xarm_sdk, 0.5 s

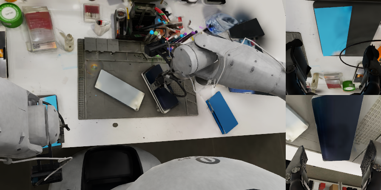R 379 -118 77, -1 1 -100, 42 -91 -1, 92. L 210 272 124, 0 0 -100, -9 100 0, 89. Camera 154 199 856, 22 -28 -93, -6 -96 28
right.set_servo_cartesian([379.4, -117.7, 76.9, -179.5, 0.3, 24.9])
right.set_gripper_position(647)
left.set_servo_cartesian([210.3, 272.4, 124.5, -179.9, 0.2, -174.8])
left.set_gripper_position(628)

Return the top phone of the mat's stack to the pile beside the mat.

right.set_servo_cartesian([374.3, -122.6, 52.4, -179.8, 0.4, 24.9])
right.set_gripper_position(653)
left.set_servo_cartesian([210.4, 272.3, 124.4, -179.9, 0.2, -174.8])
left.set_gripper_position(635)
